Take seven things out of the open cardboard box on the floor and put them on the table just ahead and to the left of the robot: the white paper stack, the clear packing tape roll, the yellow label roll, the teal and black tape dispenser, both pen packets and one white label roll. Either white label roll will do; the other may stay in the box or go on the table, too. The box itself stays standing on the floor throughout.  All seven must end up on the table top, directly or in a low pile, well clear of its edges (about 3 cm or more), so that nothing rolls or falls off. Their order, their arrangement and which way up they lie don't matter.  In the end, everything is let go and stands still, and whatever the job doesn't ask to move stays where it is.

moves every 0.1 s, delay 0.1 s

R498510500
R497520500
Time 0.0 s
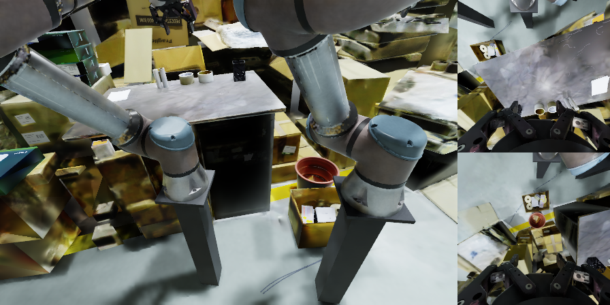C535 R622520447507588547401501513088 L454520473507589545401500516088

R493543501498501500500
R490562501497501501500
R486583501496501501500
R484599501495501501500
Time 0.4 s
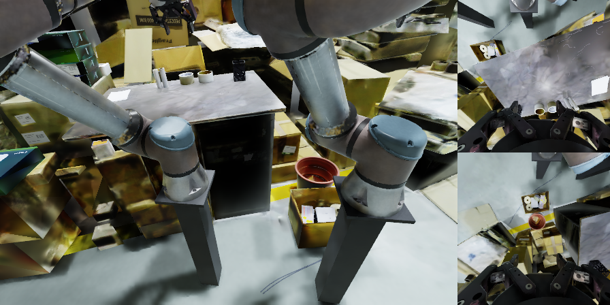C535 R621529448507588546401501513088 L454520473507589545401500516088

R482609501493502501500
R480614501493502501500
R480617501492502502500
R479619500491502502500
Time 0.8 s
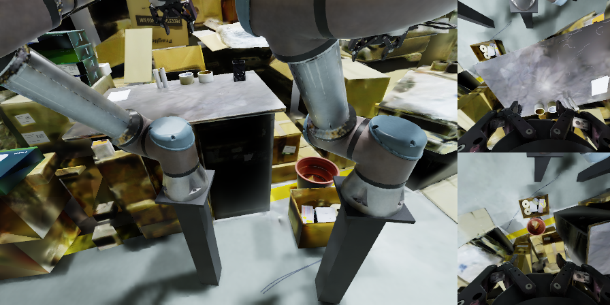C535 R617554448507591541401501515088 L454520473507589545401500516088

R479619500491502502500
R479619500490503502500
R479619499490503502500
R479619499490503502500
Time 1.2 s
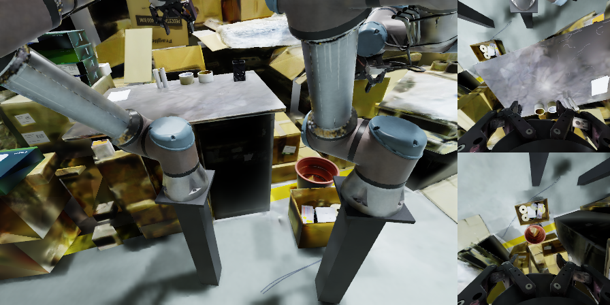C535 R612583449506594534401500517088 L454520473507589545401500516088

R479619499489503502500
R478619498489503502500
R478619498489503503500
R478619498489503503500
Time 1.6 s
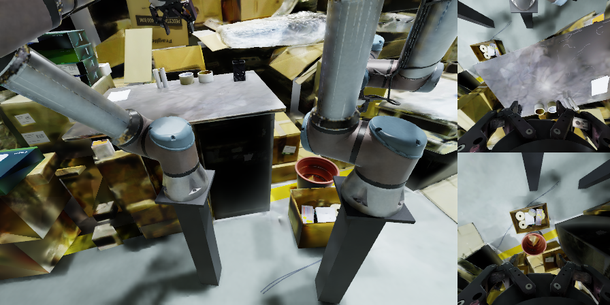C535 R608612449505597525402500519088 L454520473507589545401500516088

R479619498490503502500
R479619498490502502500
R480619497491502502500
R481620497491502502500
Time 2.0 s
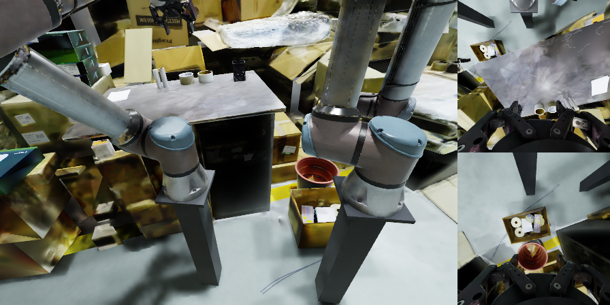C535 R602644449503599516402500522088 L454520473507589545401500516088

R483620496491502502500
R485621494491503502500
R487621492492503502500
R489622491492502502500
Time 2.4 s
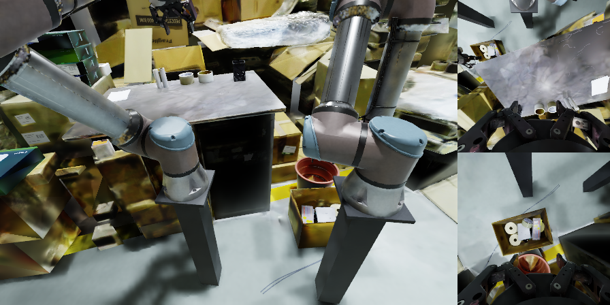C535 R599669448502600509403500523088 L454520473507589545401500516088

R491622489492502502500
R493622488493502501500
R495622489495501501500
R496621491497501500500
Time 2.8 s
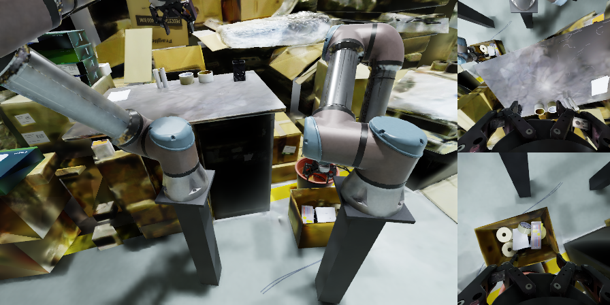C535 R597702446500600502403500525088 L454520473507589545401500516088

R497615493
R498609495
R499590496
R499572498
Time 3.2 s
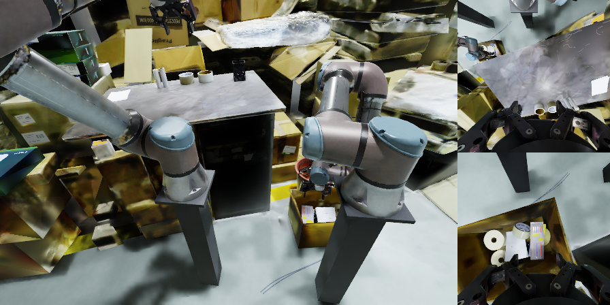C535 R596726445500600500403500526088 L454520473507589545401500516088

R499548499
R500529499
R500515500
R500508500
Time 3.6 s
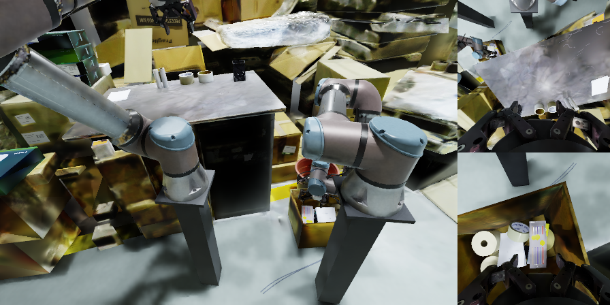C535 R596740444500600500403500526088 L454520473507589545401500516088

R500504500
hold
hold
hold
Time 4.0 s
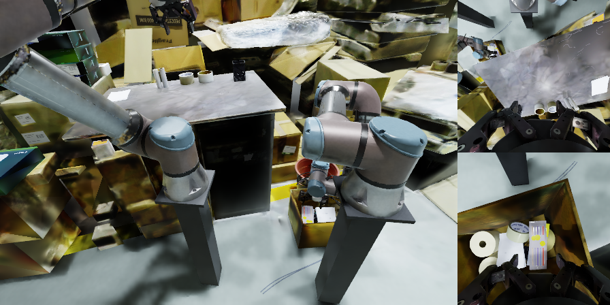C535 R596741444500600500403500526088 L454520473507589545401500516088

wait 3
R499509501
R498520501
R498541501
R497558501
R498561500
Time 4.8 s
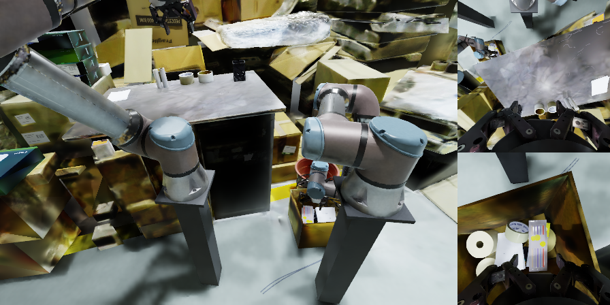C535 R596746444500600500403500526088 L454520473507589545401500516088

R498558500
R499548499
R499539499
R499527499
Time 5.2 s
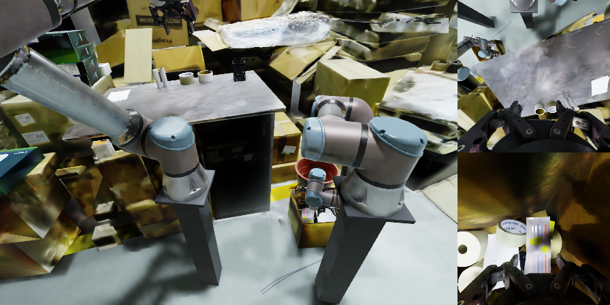C535 R596760445500600500403500526088 L454520473507589545401500516088

R499517499
R499509500499499501460
R500504500499499501460
R500501500499499501460
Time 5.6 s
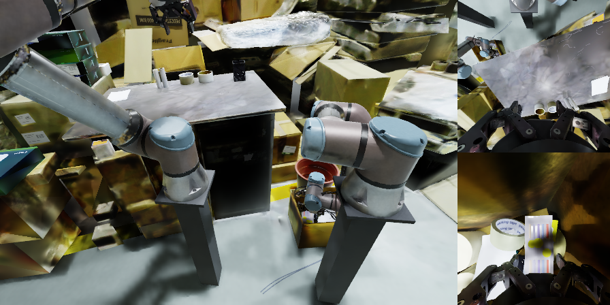C535 R595765444500600500403500526088 L454520473507589545401500516088

R500499500
R500491500500500500460
R500483500500500500460
R501466500500500500460
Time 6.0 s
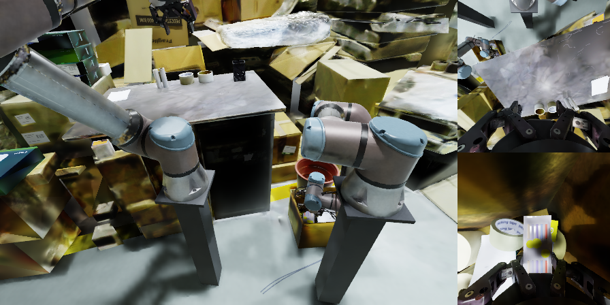C535 R595765444500600499403500525066 L454520473507589545401500516088

R502451501501500500460
R506430501
R510413500
R515407500
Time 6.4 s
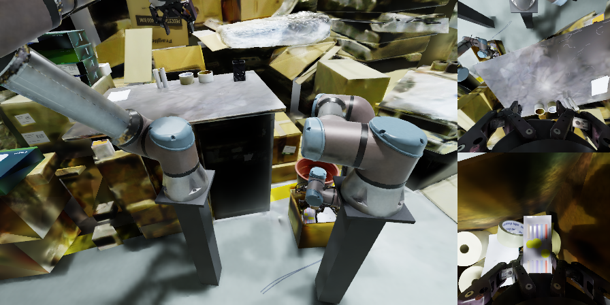C535 R595754444499600499403500525066 L454520473507589545401500516088

R518405499
R516420498
R514434498
R510455499
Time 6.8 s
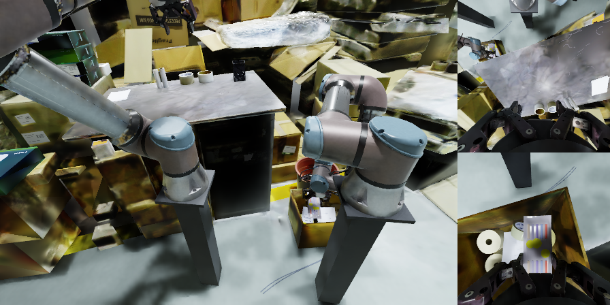C535 R599733444499600500403499525066 L454520473507589545401500516088

R507472499
R504484500
R502491500
R501495500
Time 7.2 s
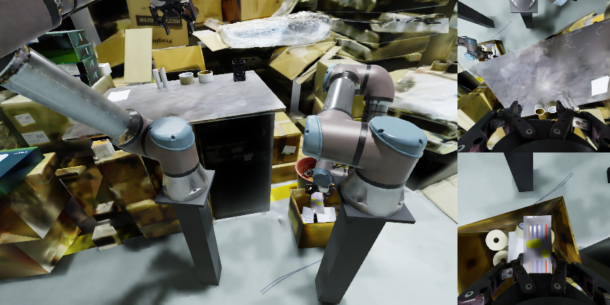C535 R601725444499600500403499525066 L454520473507589545401500516088

R501497501
R501498501
hold
hold
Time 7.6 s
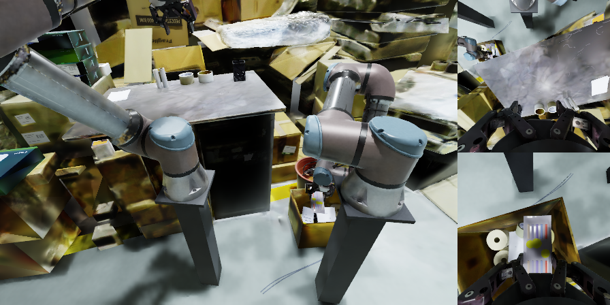C535 R601724444499600500403499525066 L454520473507589545401500516088

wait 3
R499490501
R499479501
R498455504
R496433505499499500490
R495412507499498500490
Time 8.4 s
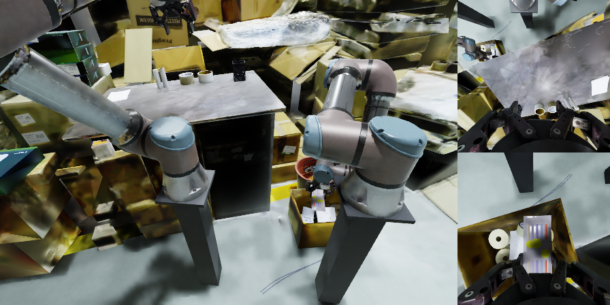C535 R601719444500600500403500525066 L454520473507589545401500516088

R494396508499497500490
R494386508500496500490
R494381507500496500490
R494379506500496500490
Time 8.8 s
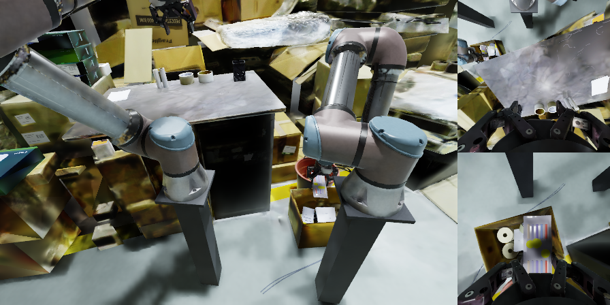C535 R600696447500600500403500523066 L454520473507589545401500516088

R494378505500495500490
R494377504500495500490
R494377503500495500490
R495376502500495500490
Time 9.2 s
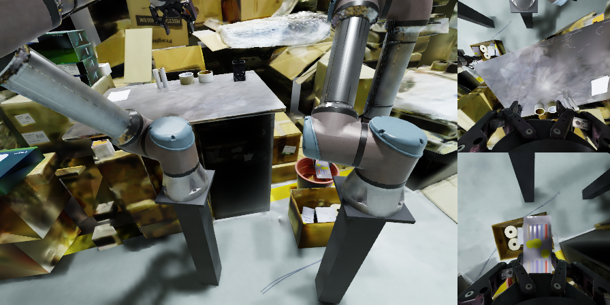C535 R600666449500600500402500519066 L454520473507589545401500516088

R495376501500494500490
R495376501500494500490
R494376502500494500490
R490376506500494500490
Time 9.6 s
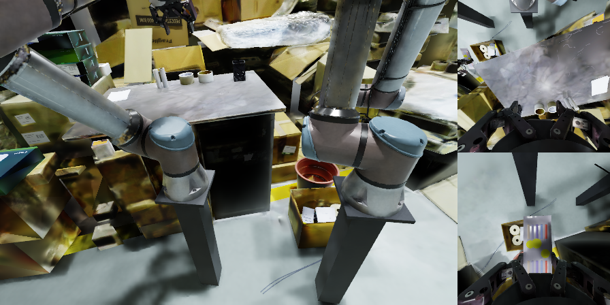C535 R599636450500600500401500515066 L454520473507589545401500516088

R485377509500493500490
R474381517500493500490
R464385524500492500490
R450396535500492500490
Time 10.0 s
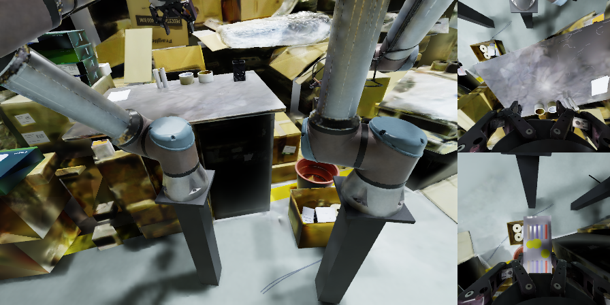C535 R596607453500600500400500510066 L454520473507589545401500516088

R438406544500492500490
R425424553500492500490
R415439560499492500490
R408459565499492500490
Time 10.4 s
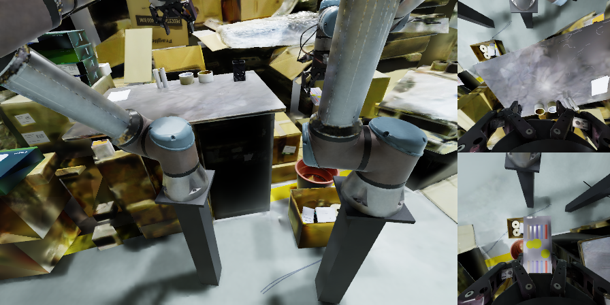C535 R582584464500600500400500503066 L454520473507589545401500516088

R403473568499493500490
R400486570500494500490
R398494571500494500490
R397499572500494500490
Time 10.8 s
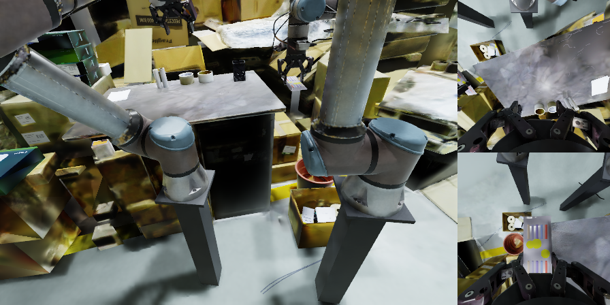C535 R560576480500600500400500497066 L454520473507589545401500516088

R397502572500494500490
R397503572500495500490
R397504572500495500490
R397504572499496500490
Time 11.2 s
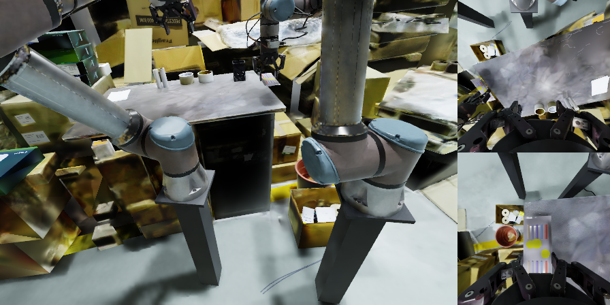C535 R536575498500600500400500492066 L454520473507589545401500516088

R397505572499496500490
R397505572499496500490
R397506572500496499490
R407520564500497499490
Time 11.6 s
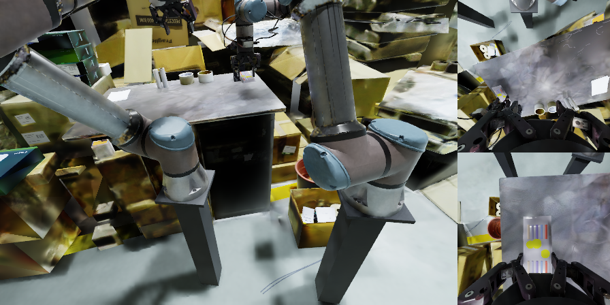C535 R511576516500600500401500489066 L454520473507589545401500516088

R416534557
R440543540
R459548526
R477543514
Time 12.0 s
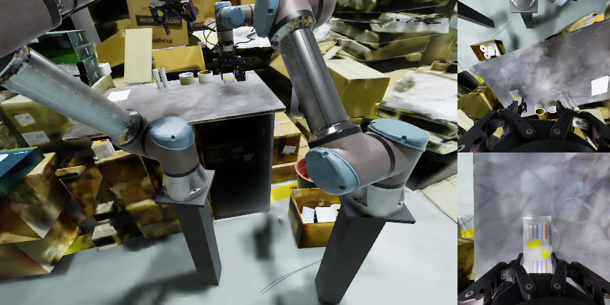C535 R491582530500600500401500487066 L454520473507589545401500516088

R487537507
R493526503500499500514
R497518501500499500507
R498512499499499500507
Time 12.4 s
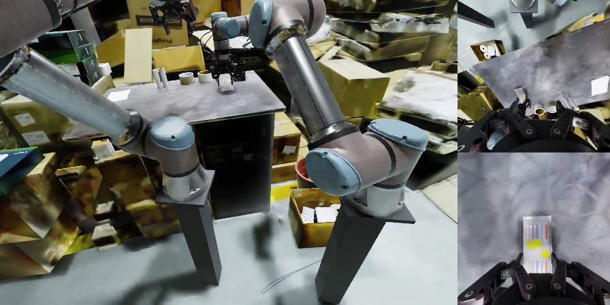C535 R487590532500600500401500487066 L454520473507589545401500516088

R499507499499499500507
R499505499499499500506
R499504499
R499503499
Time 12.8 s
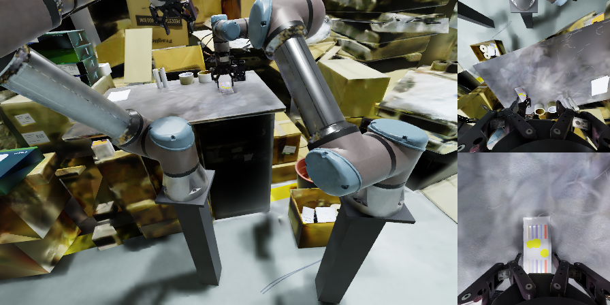C535 R487592532500600500401500486073 L454520473507589545401500516088

hold
hold
hold
hold
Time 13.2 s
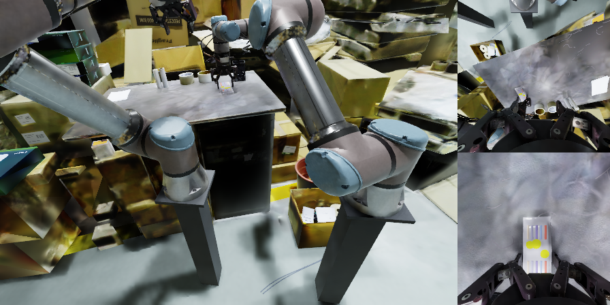C535 R487593532500600499401500485073 L454520473507589545401500516088

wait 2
R500489500
R501478500
R506459497500501500500
R511441493501502500500
R533441477501503500500
R555447461501504500500
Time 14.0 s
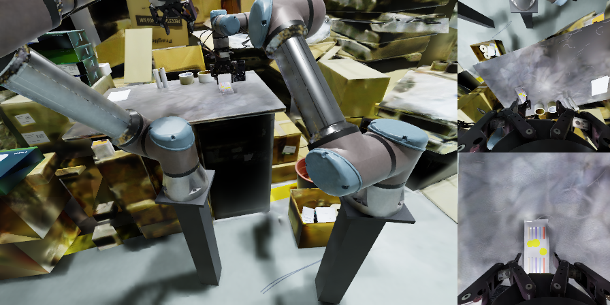C535 R487585531500600499401500486073 L454520473507589545401500516088

R575463446500505500500
R588476436500505500500
R595485431500506500500
R599491427500506500500
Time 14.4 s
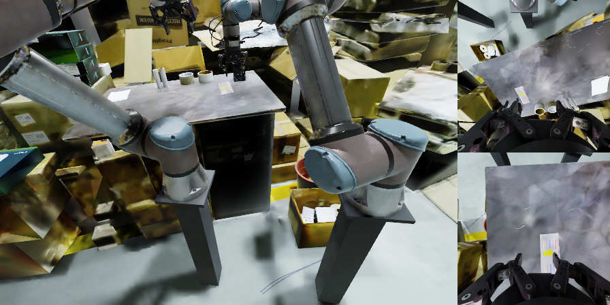C535 R503575520500600499401500489073 L454520473507589545401500516088

R600494426500506500500
R601495425501506500500
R601496425501507500500
R600496425501507500500
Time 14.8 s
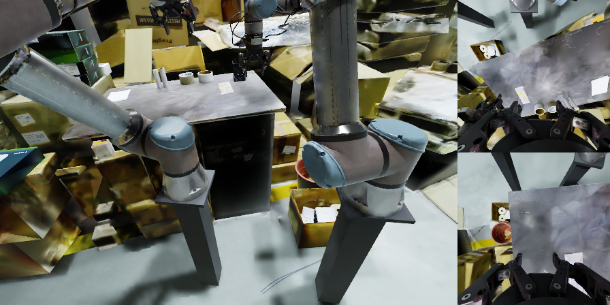C535 R527573503500600499400500494073 L454520473507589545401500516088

R600496425500507500500
R600497425500507500500
R600502425500508500500
R599507425500508500500
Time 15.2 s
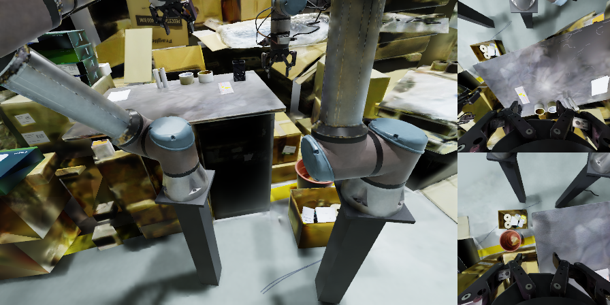C535 R551572486500600500400500500073 L454520473507589545401500516088

R596520426500509500500
R593531427500510500500
R585550433500510500500
R578566437500511500500
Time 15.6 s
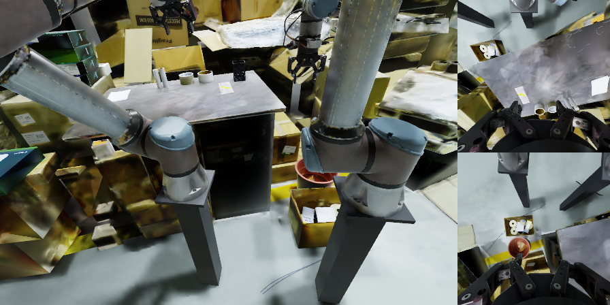C535 R575575468500600499400500507073 L454520473507589545401500516088

R564584447500511500500
R552597455500511500500
R537607466500510500500
R525614474500509500500
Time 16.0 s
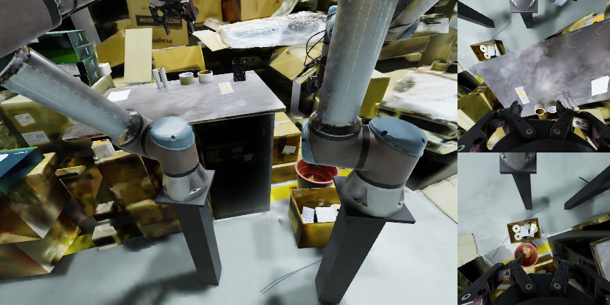C535 R592594456500600500401500516073 L454520473507589545401500516088

R514618481500509500500
R507621486500508499500
R502622489500508499500
R500622490500507500500
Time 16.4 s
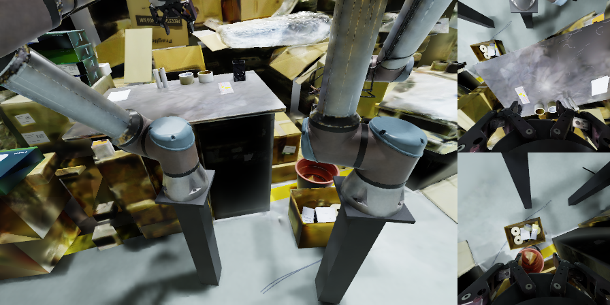C535 R596622451500600500403500523073 L454520473507589545401500516088

R499622490500507500500
R498622490500507500500
R497623489500506500500
R497623489500506500500
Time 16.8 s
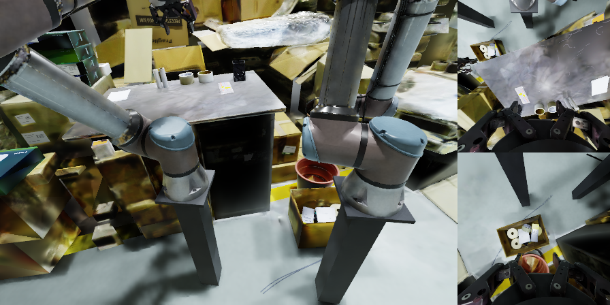C535 R596652450500600500404500529073 L454520473507589545401500516088

R496623488500506500500
R496623487500506500500
R496623486500506500500
R496624485500505500500
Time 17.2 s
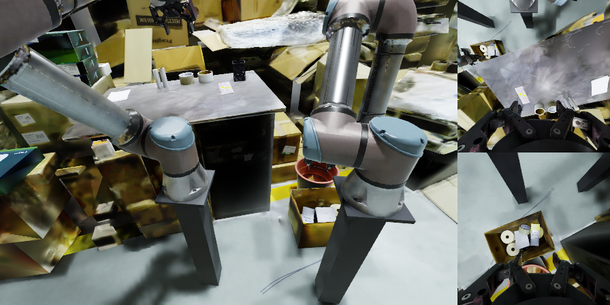C535 R596682448500600499406500534073 L454520473507589545401500516088

R496624486500504500500
R497624488
R497618491
R498613493
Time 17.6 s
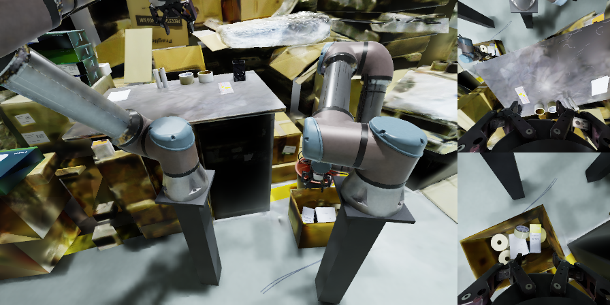C535 R595712445500600499407500537073 L454520473507589545401500516088

R499593495
R499574497
R500549498
R500529499
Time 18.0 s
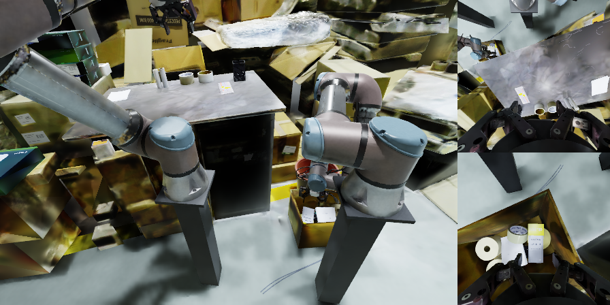C535 R595735444500600499407500537073 L454520473507589545401500516088

R500515499
R500507499
R500503499
hold
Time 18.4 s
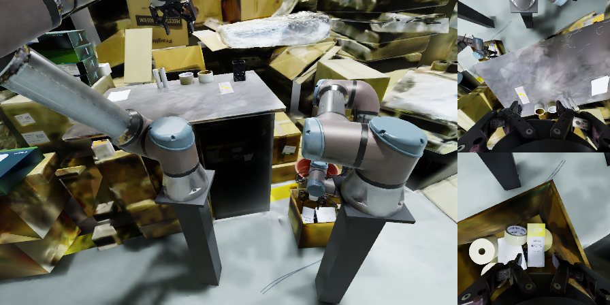C535 R594741444500600499407500537073 L454520473507589545401500516088

hold
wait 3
R501509502
R501520503
R501540505
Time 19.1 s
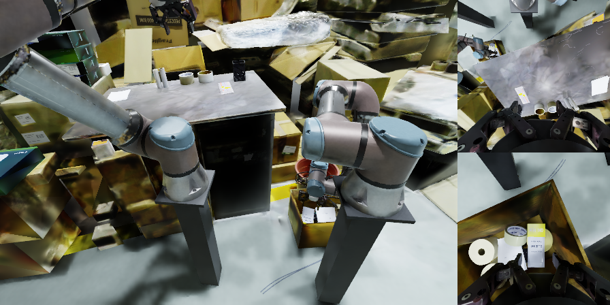C535 R595741444500600500407500537073 L454520473507589545401500516088

R501558505
R501561504
R500558503
R499548501
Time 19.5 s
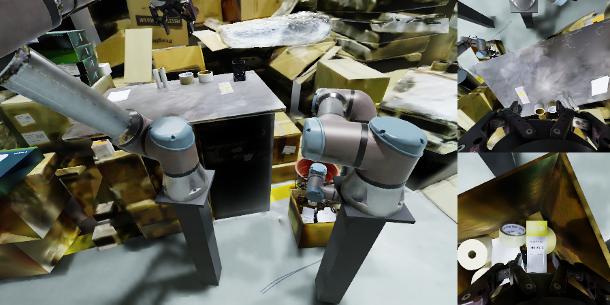C535 R595753445500600500407500538073 L454520473507589545401500516088

R499539500
R499527500
R499518500
R499510500500500500460
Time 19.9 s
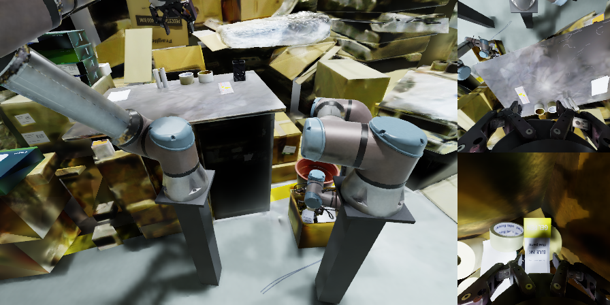C535 R595762445500600500407500538073 L454520473507589545401500516088

R499505499500500500460
R499501499500500500460
hold
R499492500500500500460
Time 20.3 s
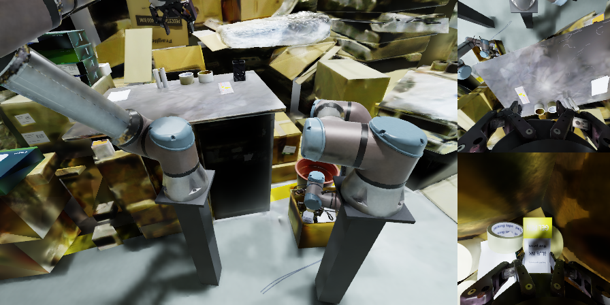C535 R595764445500600500407500538054 L454520473507589545401500516088

R499484500500500500460
R500467500500500500460
R502451502501500500460
R506430501
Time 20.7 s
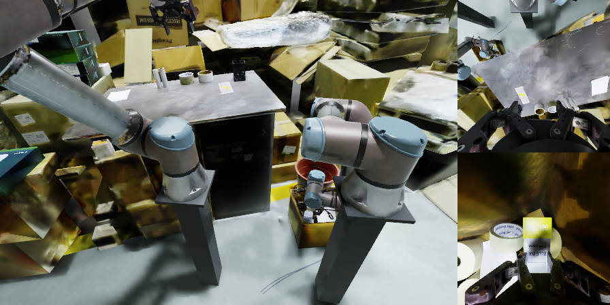C535 R595761445500600499407500538050 L454520473507589545401500516088

R510413500
R515406499
R517404498
R516419498
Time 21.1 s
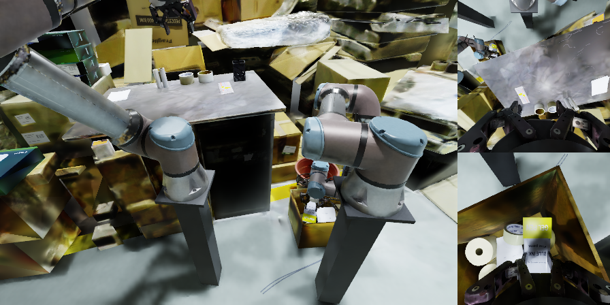C535 R597742445500600500407500538050 L454520473507589545401500516088

R514434498
R510456498
R506473499
R504485500
